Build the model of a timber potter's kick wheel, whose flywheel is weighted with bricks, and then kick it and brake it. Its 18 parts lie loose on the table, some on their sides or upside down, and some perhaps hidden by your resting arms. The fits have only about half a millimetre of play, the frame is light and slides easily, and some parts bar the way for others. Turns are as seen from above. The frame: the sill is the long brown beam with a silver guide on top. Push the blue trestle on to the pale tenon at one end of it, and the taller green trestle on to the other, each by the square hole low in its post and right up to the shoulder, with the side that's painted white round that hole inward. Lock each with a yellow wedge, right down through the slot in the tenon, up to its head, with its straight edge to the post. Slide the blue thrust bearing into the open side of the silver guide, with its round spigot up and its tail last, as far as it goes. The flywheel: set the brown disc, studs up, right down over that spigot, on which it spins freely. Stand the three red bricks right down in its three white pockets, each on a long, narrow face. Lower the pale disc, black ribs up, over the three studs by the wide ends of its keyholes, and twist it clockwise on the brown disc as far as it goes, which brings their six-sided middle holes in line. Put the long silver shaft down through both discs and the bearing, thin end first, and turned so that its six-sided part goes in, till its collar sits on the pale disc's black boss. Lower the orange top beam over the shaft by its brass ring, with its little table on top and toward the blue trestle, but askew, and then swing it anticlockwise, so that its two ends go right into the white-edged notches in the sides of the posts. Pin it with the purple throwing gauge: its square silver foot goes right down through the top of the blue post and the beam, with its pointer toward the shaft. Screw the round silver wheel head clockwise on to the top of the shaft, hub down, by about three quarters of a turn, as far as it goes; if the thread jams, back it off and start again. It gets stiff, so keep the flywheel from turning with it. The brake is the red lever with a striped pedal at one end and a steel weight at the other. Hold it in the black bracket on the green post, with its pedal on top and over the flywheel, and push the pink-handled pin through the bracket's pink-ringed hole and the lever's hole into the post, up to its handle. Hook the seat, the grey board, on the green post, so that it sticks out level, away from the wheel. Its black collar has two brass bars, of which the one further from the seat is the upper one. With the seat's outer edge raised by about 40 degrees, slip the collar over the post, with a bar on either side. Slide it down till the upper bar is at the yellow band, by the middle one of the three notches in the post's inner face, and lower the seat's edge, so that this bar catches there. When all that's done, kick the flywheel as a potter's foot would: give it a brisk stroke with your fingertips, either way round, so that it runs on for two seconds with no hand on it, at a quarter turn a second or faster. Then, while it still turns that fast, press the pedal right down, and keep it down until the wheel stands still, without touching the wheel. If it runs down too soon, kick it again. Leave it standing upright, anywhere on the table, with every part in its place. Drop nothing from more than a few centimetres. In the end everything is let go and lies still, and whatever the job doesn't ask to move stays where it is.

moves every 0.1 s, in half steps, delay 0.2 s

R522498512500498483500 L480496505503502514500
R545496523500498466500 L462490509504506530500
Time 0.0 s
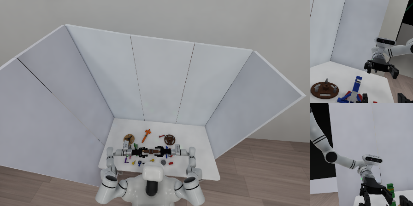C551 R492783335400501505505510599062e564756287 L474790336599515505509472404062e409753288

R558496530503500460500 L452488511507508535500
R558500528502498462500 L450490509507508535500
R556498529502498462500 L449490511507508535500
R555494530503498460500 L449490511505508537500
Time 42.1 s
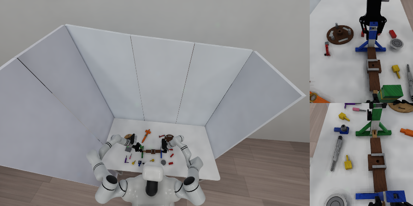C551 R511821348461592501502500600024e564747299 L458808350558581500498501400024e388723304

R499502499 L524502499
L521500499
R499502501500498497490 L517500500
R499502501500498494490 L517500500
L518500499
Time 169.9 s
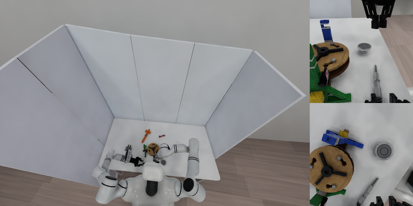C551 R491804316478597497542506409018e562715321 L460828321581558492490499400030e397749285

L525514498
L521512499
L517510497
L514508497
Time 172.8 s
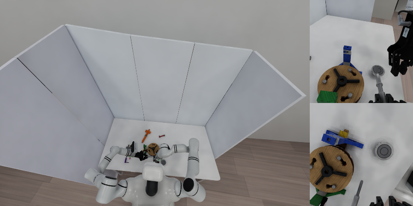C551 R491804316478597497542506409018e562715321 L474799331573568501515486402014e389742284

L537442558493478513490
L524464533466456505490
L507486513443434496490
L499502499434426495490
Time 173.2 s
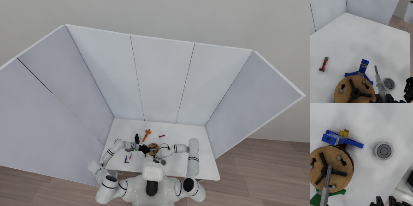C551 R491804316478597497542506409018e562715321 L480789341568573507534478409014e391738294

L501500499432426491490
L501500499432426491490
L501500499431424492490
L501500499432426493490
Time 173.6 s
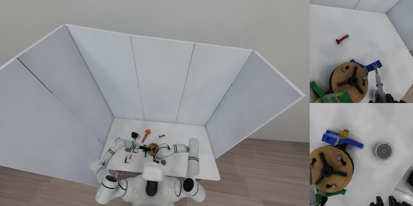C551 R491804316478597497542506409018e562715321 L480788342567574508570441461014e393739296

L500498500434426492490
L503498500434424492490
L501500499431424492490
L501500499432426491490
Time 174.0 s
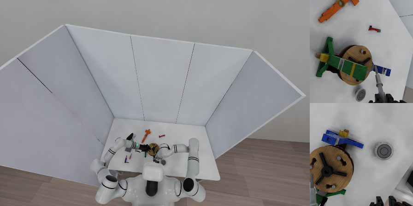C551 R491804316478597497542506409018e562715321 L480788342566574508563439547014e395741295

L501500499432424491490
L501500499431424492490
L501498499432426493490
L515488521460448499490e527506519
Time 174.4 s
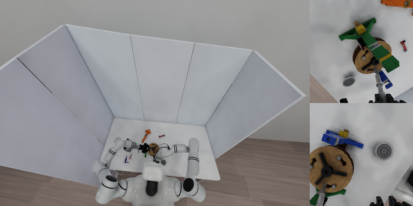C551 R491804316478597497542506409018e562715321 L480788342567574507516476596014e397743295

L526480539487474507490e535494539
L526478530497488506490
L521490524496486507490
L517500526494482508490
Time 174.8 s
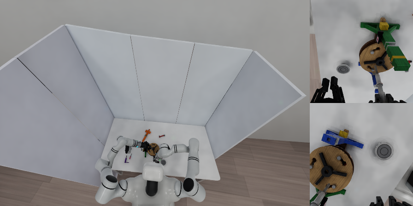C551 R491804316478597497542506409018e562715321 L484785347563577511489495599014e402743299

L519500523497486506490
L513508513499490504490
L507514504500494503490
L503514503
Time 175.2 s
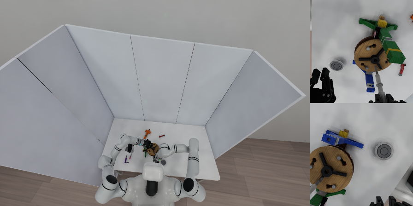C551 R491804316478597497542506409018e562715321 L486786351557580515478498598014e406742303

L503512503500496500490
L503512503
L504512501499496501490
L503512503
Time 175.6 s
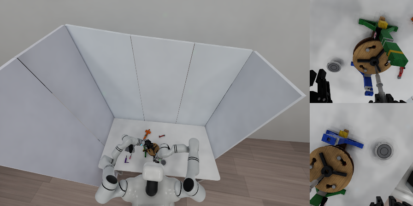C551 R491804316478597497542506409018e562715321 L487789352556581516476497597014e407743303

L503506503
hold
hold
hold
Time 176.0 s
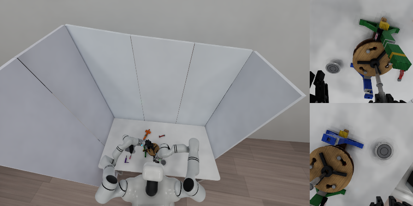C551 R491804316478597497542506409018e562715321 L487791352556582516474498597014e408743302

L503514500499502499490
L501528501497506500490
L501532499
L503526500
L501522499
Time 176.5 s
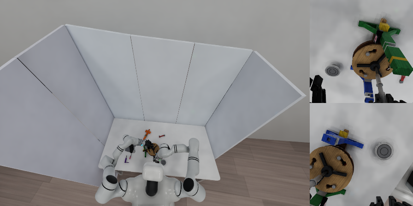C551 R491804316478597497542506409018e562715321 L487795353556582514477499597014e408744302

L499516499
L500512500
L500514500
L499514499
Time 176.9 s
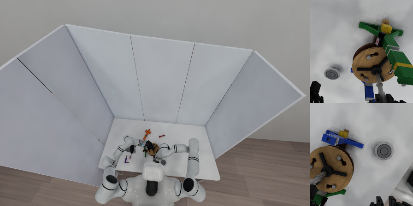C551 R491804316478597497542506409018e562715321 L487798352556582514477499597014e409745301

L499514499
L500514500
L500512500
L500504500
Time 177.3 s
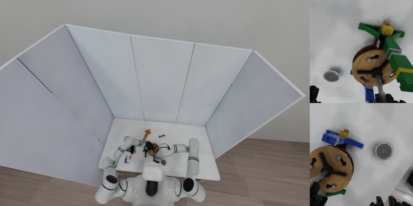C551 R491804316478597497542506409018e562715321 L487801352556582514477499597014e409746300

hold
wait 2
L500510500
L500518500
L500514500
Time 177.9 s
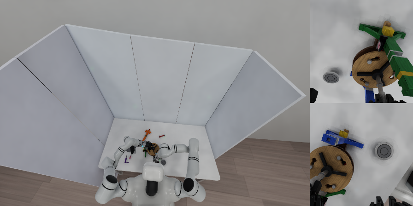C551 R491804316478597497542506409018e562715321 L487802352556582514477499597014e410746300

L500510500
L500512500
L500514500
L500512500
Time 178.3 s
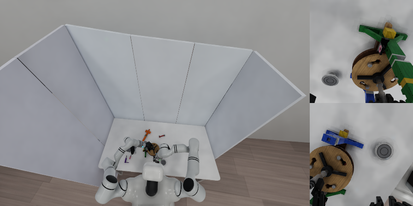C551 R491804316478597497542506409018e562715321 L487805352556582514477499597014e410747299

L500510500
L500510500
L500506500e492496500
Le491494503
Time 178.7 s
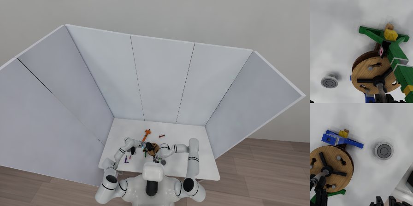C551 R491804316478597497542506409018e562715321 L487807352556582514477499597014e410747298

hold
hold
hold
hold
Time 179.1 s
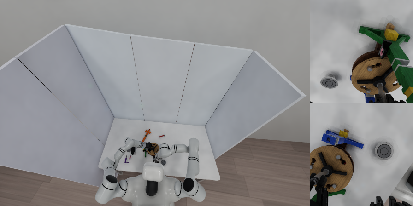C551 R491804316478597497542506409018e562715321 L487807352556581514477499597014e409748298

L496500499500490500490
L493500498500480500490
L490500498500474500490
L490500498500472500490
L489500497501470501490
L489500497501468501490
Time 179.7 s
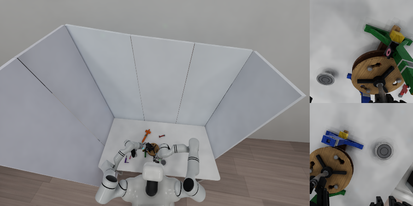C551 R491804316478597497542506409018e562715321 L486807352553581524460500592015e409751293

L487502496501468501490e495512469
L486502497501468501490e493508473
L484500498501474501490
L487500498501476501490
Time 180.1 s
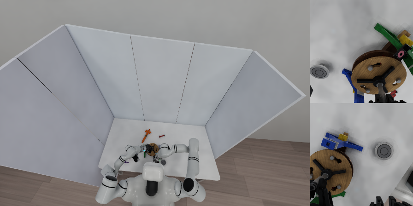C551 R491804316478597497542506409018e562715321 L484807352546581536439500579015e410754286

L490500498500476500490
L490500498500478500490e496500496
L493500498500488500490e484494507
L494500500
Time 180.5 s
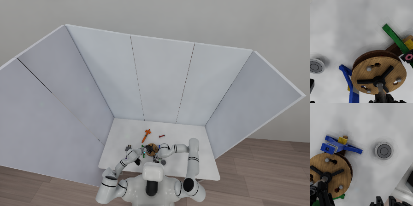C551 R491804316478597497542506409018e562715321 L483807351540581543427500568014e412756282

L497500503501500501514
L497500503501500501510
L497498500500500500507
hold
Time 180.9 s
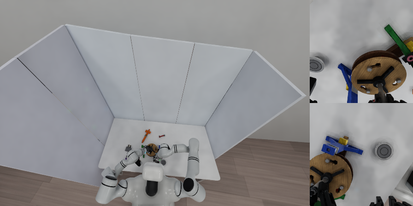C551 R491804316478597497542506409018e562715321 L482807351538581544425499566023e410756283

hold
hold
L487470487
L474442470
L479464479
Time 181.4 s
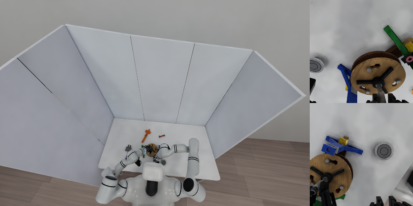C551 R491804316478597497542506409019e562715321 L481805350539581544425499567024e409755283

L490494493e484492507
Le489492508
hold
hold
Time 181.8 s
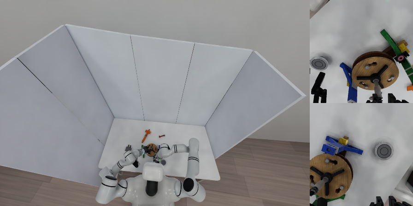C551 R491804316478597497542506409019e562715321 L478800348538581544425499566024e406754283

hold
hold
L496460515503506506510
L491422531506512511510
L482420556510518519507
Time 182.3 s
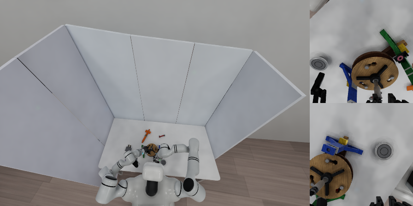C551 R491804316478597497542506409019e562715321 L478798348538582543426498568026e406751288

L474438565508522523500
L467478569508518520500
L467512563507516518500
L470526552504514516500
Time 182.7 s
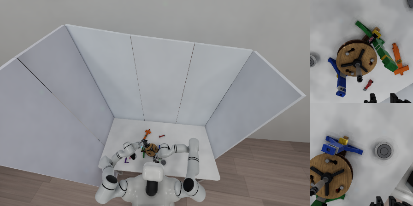C551 R491804316478597497542506409019e562715321 L474785361533584544438484577033e405742302

L487510530517544526500
L494502508528574540500
L497498503529584544500
L496498504529584544500
